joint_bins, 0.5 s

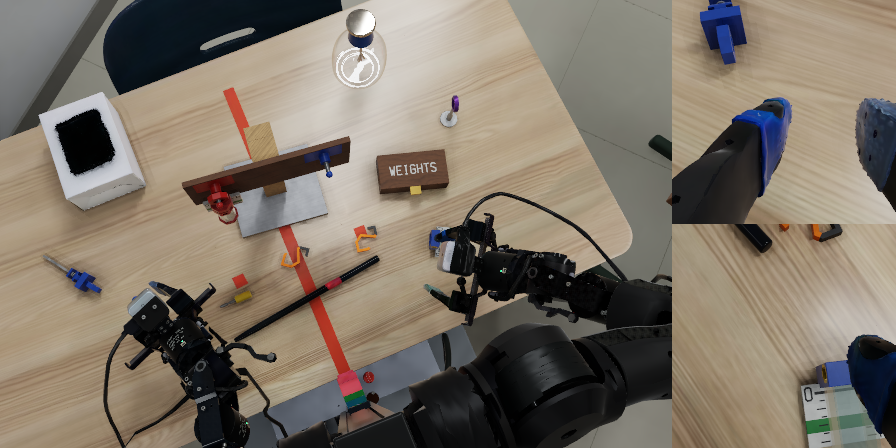R joints -24 66 -31 91 22 14 14, 186 -192 84, 49 55 -68, 81 -58 10, 68. L joints 10 -11 10 78 -23 27 -3, 315 236 80, 84 34 -43, 38 -93 -1, 26. Camera 76 21 1105, 21 -9 -97, -39 -92 0

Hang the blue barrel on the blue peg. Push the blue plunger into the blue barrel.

156 132 127 125 136 162 76 189 92 128 114 89 115 133 151 73
